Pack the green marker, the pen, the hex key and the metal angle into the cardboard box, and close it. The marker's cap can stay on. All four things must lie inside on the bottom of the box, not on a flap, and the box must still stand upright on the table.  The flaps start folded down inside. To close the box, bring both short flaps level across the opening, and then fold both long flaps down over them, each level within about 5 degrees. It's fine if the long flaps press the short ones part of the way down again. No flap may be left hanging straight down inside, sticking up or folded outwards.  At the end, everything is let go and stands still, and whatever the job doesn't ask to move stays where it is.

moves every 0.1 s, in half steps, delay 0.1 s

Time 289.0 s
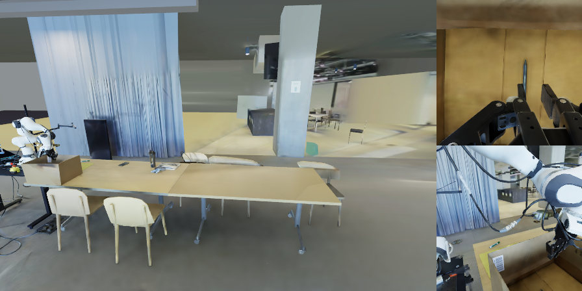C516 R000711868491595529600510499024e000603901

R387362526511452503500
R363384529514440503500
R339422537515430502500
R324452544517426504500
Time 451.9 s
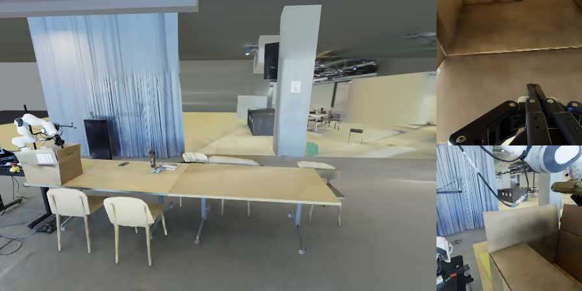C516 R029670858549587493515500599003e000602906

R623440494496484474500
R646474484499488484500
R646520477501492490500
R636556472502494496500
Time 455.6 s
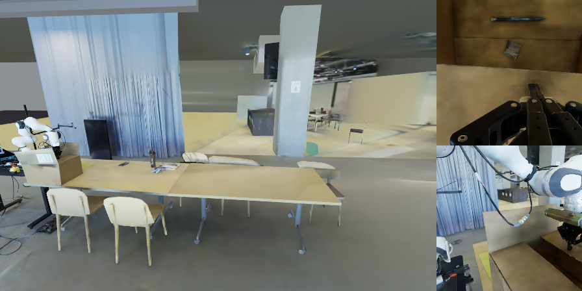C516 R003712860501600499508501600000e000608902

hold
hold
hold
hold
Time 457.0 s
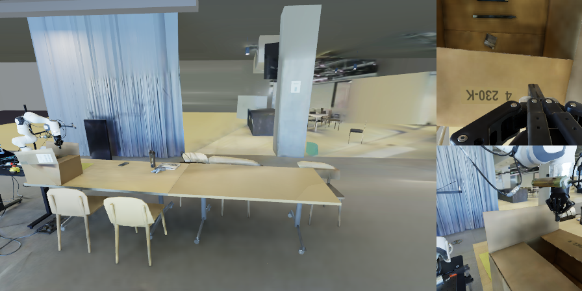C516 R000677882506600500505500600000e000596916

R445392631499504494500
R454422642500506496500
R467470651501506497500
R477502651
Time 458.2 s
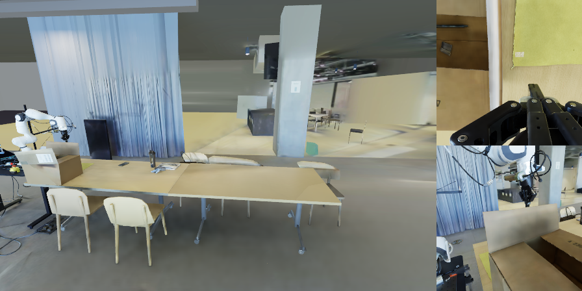C516 R000678917506600500507499600000e000591928

R488506371499500498500
R486508358
R488526352499500503500
R490544348
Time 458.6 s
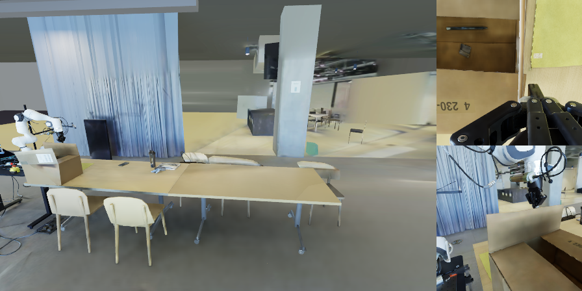C516 R000678897506600500508500600000e000591924

R492570356500498504500
R497590363499498506500
R501604384499496506500
R505612402
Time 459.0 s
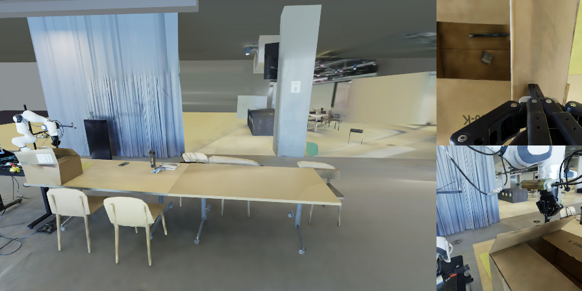C516 R000689877502600501509499600000e000594917

R508606426
R509596443498498501500
R507582458
R506570468
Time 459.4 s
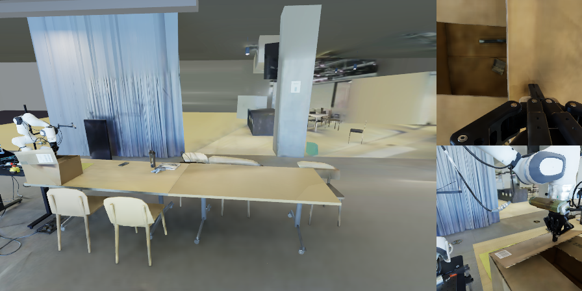C516 R000704869499600501509499600000e000598910

R507552477
R506540482
R504532483
R502528485
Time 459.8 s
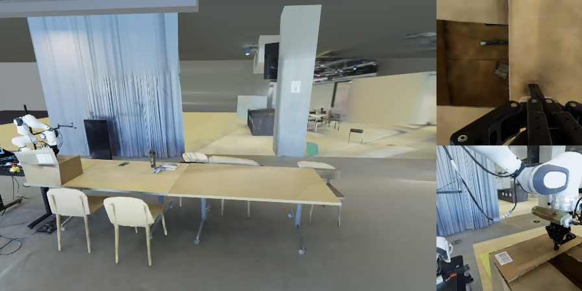C516 R000711867498600502508498600000e000600908

R501520487
R501516487
R500514488
R500514488
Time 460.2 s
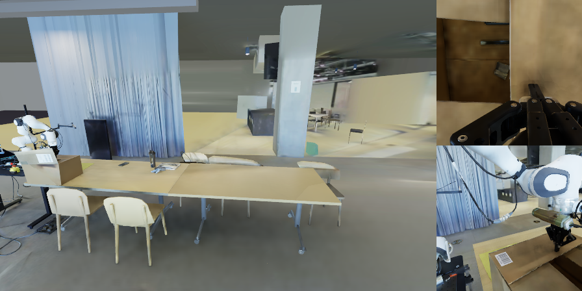C516 R000712867498600502508499600000e000601907

R500514488
R500514488
R496512490
R495510496
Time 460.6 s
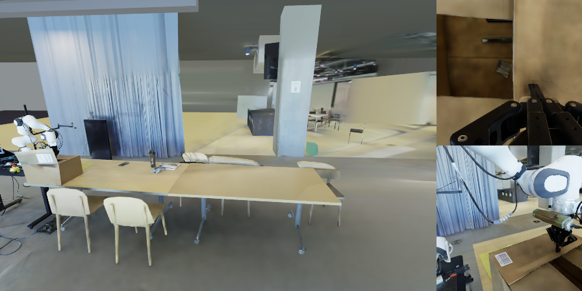C516 R000713866500600500508500600000e000601907

R493506500
R494502501
R495502503
R495502503
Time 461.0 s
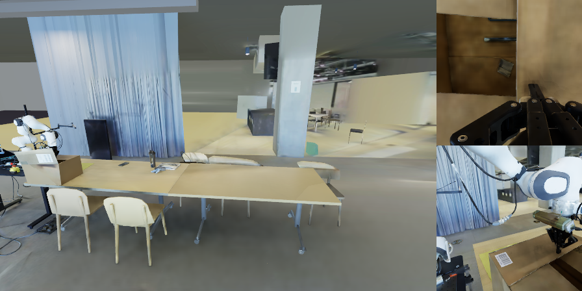C516 R000714865500600500508500600000e000601906

R484454470499498494500
R473408439499498487500
R464362412499500479500
R457328404500500474500
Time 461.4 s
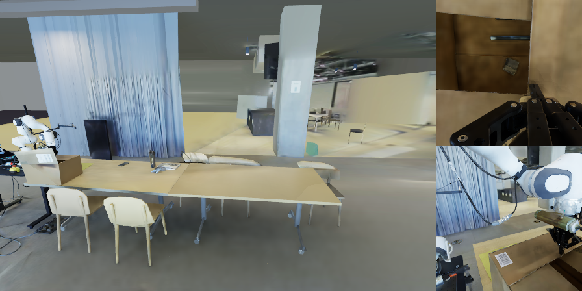C516 R000708857504600499507501600000e000599907

R457314409502500473500
R458312418502500473500
R459318424503498475500
R464322423504498476500
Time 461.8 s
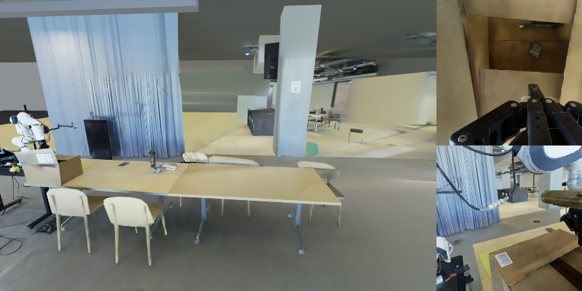C516 R000683839519598496509503600000e000594909

R471346412505496478500
R477366399506496480500
R488410387508496486500
R499444378508496490500
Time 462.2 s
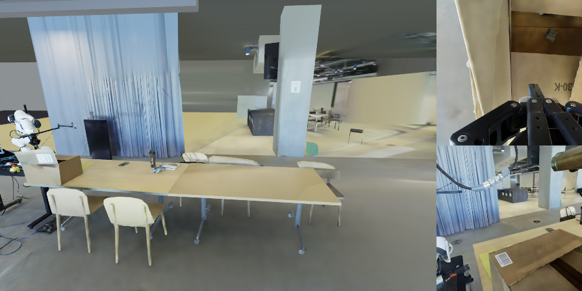C516 R000664822528596493509504599000e000593908

R513486378509496492500
R525514381510494494500
R529548418511494495500
R531568455510494496500
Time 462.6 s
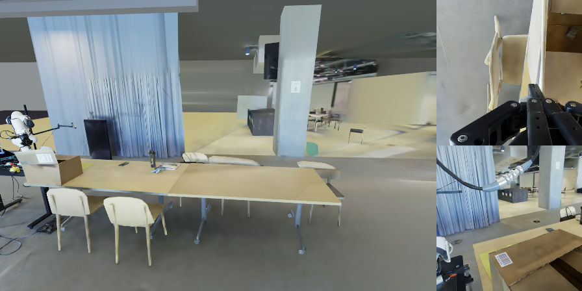C516 R000666803529595493510504599000e000597899

R533570503510494496500
R533562534506496494500
R531526572505496497500
R524496603504498500500
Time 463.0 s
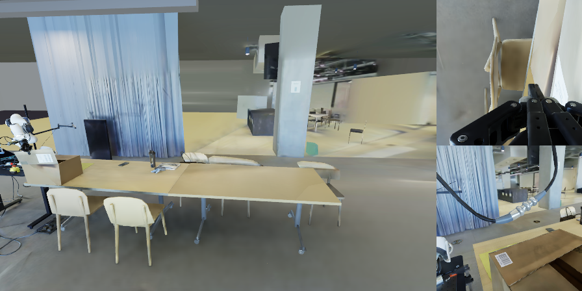C516 R000680802528596496508501600000e000601894

R519478639504498507500
R511474665503502512500
R504490679502502518500
R496508682502504522500
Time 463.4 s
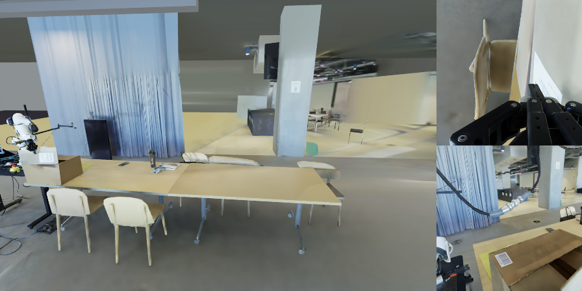C516 R000680819524597498506500600000e000598901

R490536672503504524500
R485558660504504526500
R484576637503504524500
R487586619502504522500
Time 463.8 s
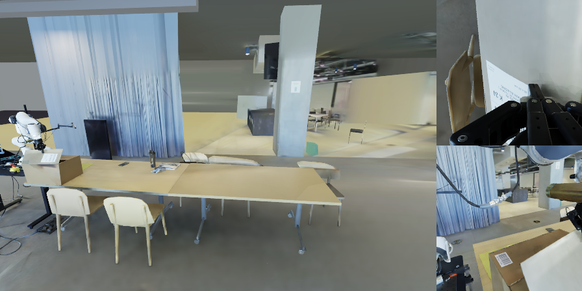C516 R000689842512599500505500600000e000595908

R491584591501506521500
R496578569499506517500
R501566547500506512500
R506556532501504509500
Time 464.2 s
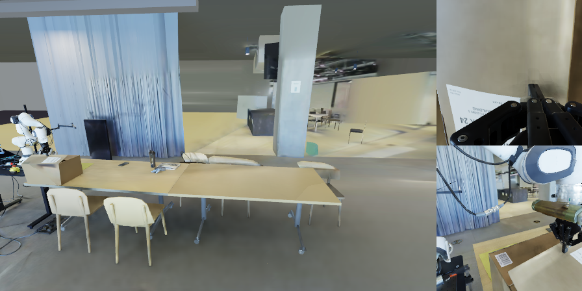C516 R000703854502600500505500600000e000595909

R507540522500504504500
R508528516
R508518514
R508514514
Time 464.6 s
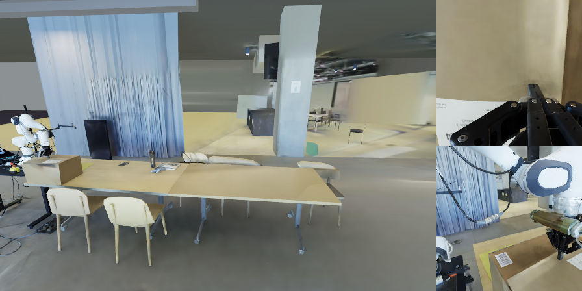C516 R000710855500600501505499600000e000597908

R507506512
R507506512
R507506512
R507506512
R507506512
R507506512
R507506512
R507506512
R500456514500504500514
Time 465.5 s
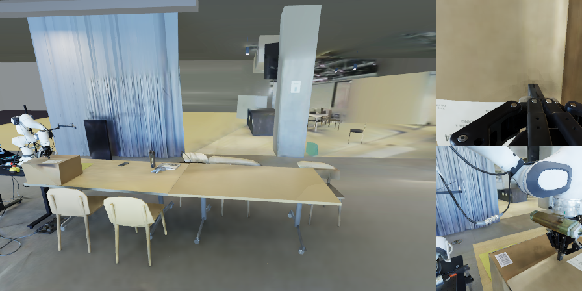C516 R000710855500600500505500600000e000596908

R492406514500504500512
R467362518500504500540
R442326524501504502538
R420310531503504501540
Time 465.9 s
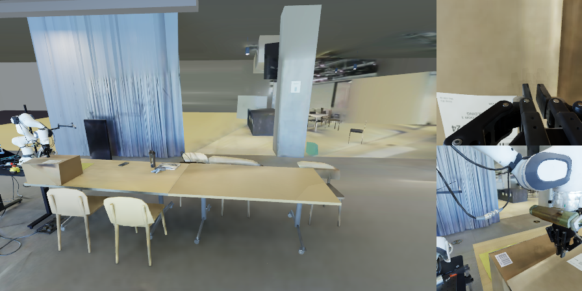C516 R000699855500600498506502600021e000594912

R409310536504502500540
R429362533504502500540
R453416530506500499540
R476464529506500499539
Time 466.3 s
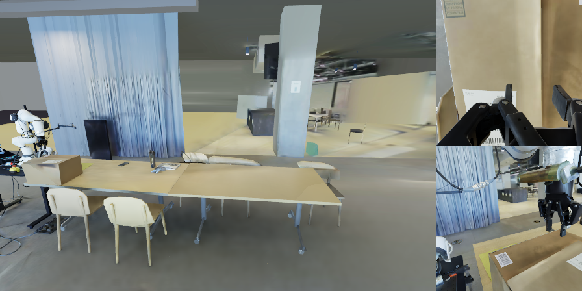C516 R000677856500600496507504600058e000590921

R488490526509500499530
R493494523509500499521
R497488521509500499512
R499484517506500499500
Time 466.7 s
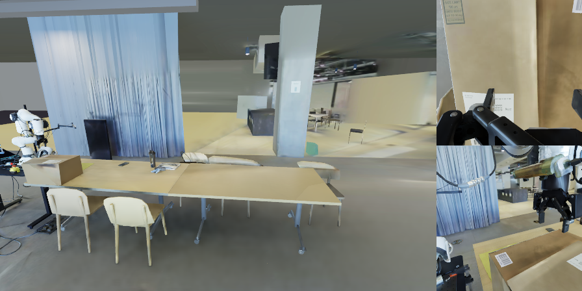C516 R000678858500600498507502600088e000589923

R499484513
R500484507
R500488504
R501494502
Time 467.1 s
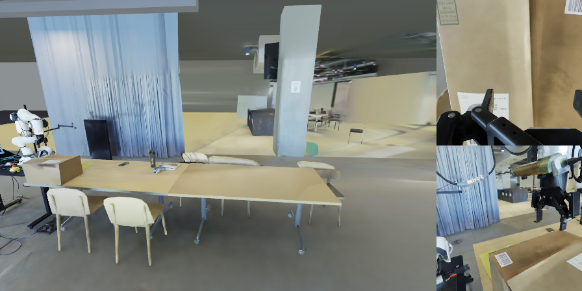C516 R000676859500600500507500600088e000589924

hold
R504502500
R504502500
R504502500
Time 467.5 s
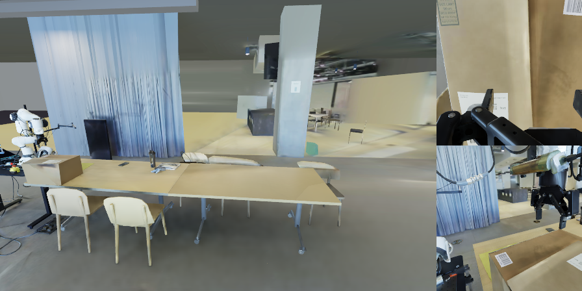C516 R000675860500600500507500600088e000589924

R503502498
R503504498
R502502496
R503502498
R503502498
R503502498
hold
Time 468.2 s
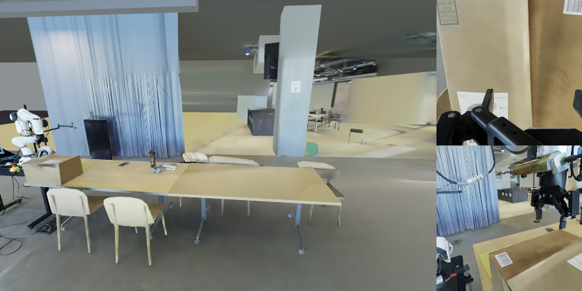C516 R000675860500600500507500600088e000589924

hold
hold
hold
hold
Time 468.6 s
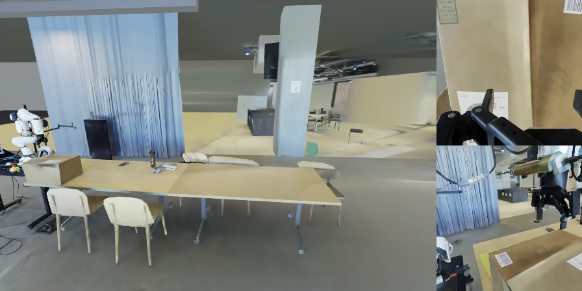C516 R000676859500600500507500600088e000589923

hold
hold
hold
hold
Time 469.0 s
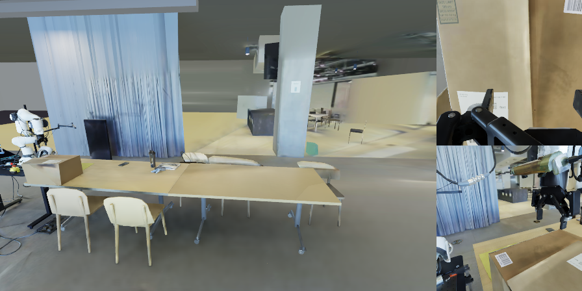C516 R000676859500600500507500600088e000589923

hold
hold
hold
hold
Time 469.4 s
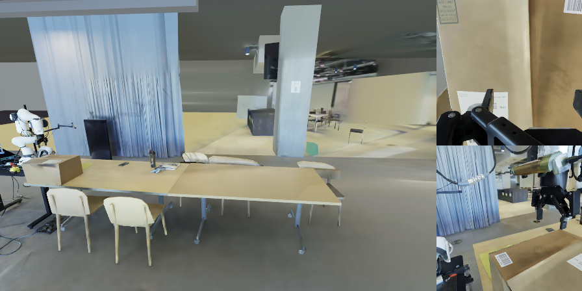C516 R000676859500600500507500600088e000589923

hold
hold
hold
hold
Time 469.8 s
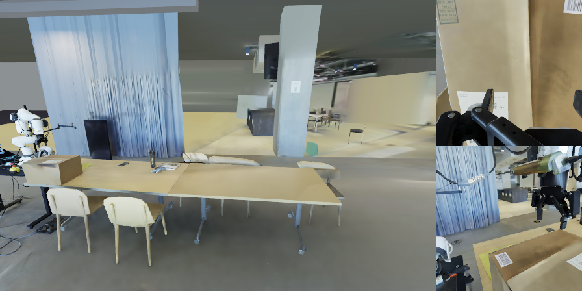C516 R000676859500600500507500600088e000589923

done
